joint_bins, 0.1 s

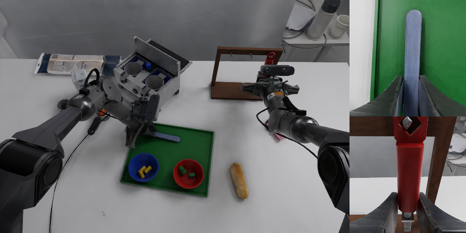R joints 18 125 -70 11 -29 -8, 585 -295 105, 94 -4 -33, -5 -100 -1, 19. L joints -17 132 -102 -36 61 102, 428 53 23, -3 -50 -86, -98 18 -7, 14. Camera 39 -18 722, 54 0 -84, 0 -100 0

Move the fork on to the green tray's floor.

128 131 125 128 128 128 0 126 123 121 131 133 117 21
